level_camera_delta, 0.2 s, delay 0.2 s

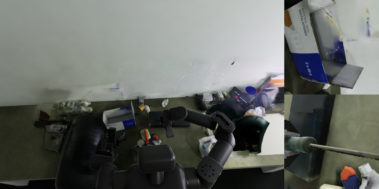R 133 1154 550, -4 94 34, -98 3 -19, 25. L -209 1137 456, 7 57 82, 100 1 -10, 107. Camera 1290, -2 82 57, 100 2 0

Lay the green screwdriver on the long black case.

R588521577516562498475
